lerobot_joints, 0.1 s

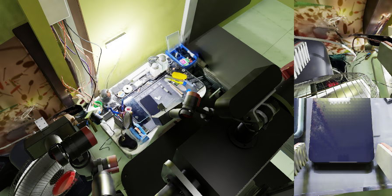R joints 112 -103 -127 -92 -19 92 38, 368 -87 21, 55 -3 -83, -6 -100 -1, 70. L joints -131 -102 110 -141 23 137 -1, 458 380 346, 74 3 -67, 2 -100 -3, 70. Camera -14 318 1073, 40 -34 -85, -64 -77 0
{"right_j1.pos": 112.3, "right_j2.pos": -103.4, "right_j3.pos": -126.6, "right_j4.pos": -92.2, "right_j5.pos": -18.5, "right_j6.pos": 92.1, "right_j7.pos": 38.0, "right_grip.pos": 100, "left_j1.pos": -131.3, "left_j2.pos": -102.4, "left_j3.pos": 109.9, "left_j4.pos": -140.8, "left_j5.pos": 23.3, "left_j6.pos": 137.1, "left_j7.pos": -0.6, "left_grip.pos": 100}

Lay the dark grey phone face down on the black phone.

{"right_j1.pos": 112.3, "right_j2.pos": -102.1, "right_j3.pos": -127.7, "right_j4.pos": -91.5, "right_j5.pos": -19.5, "right_j6.pos": 88.9, "right_j7.pos": 39.4, "right_grip.pos": 100, "left_j1.pos": -131.3, "left_j2.pos": -102.4, "left_j3.pos": 109.9, "left_j4.pos": -140.8, "left_j5.pos": 23.3, "left_j6.pos": 137.1, "left_j7.pos": -0.6, "left_grip.pos": 100}
